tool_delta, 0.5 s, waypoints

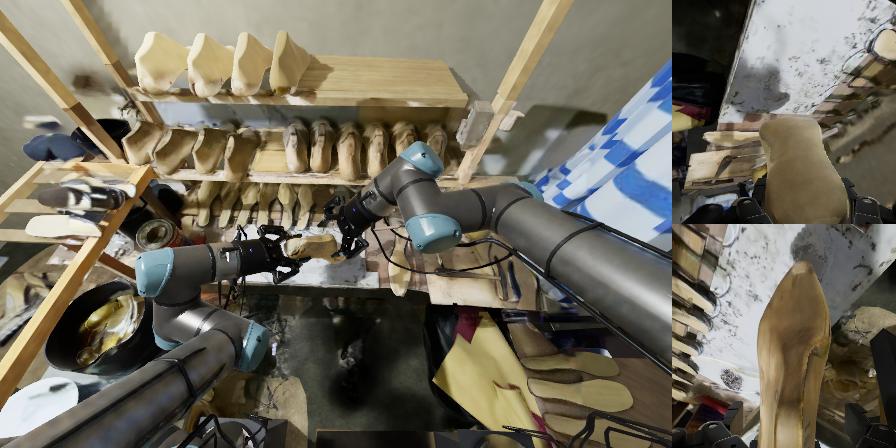R -33 549 324, -61 79 -8, 41 22 -88, 83. L -96 545 301, 72 53 44, -38 -23 90, 59. Camera 752, -2 82 57, 100 2 0

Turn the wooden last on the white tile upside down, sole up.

R485521389500500497504 L500500499500500500460
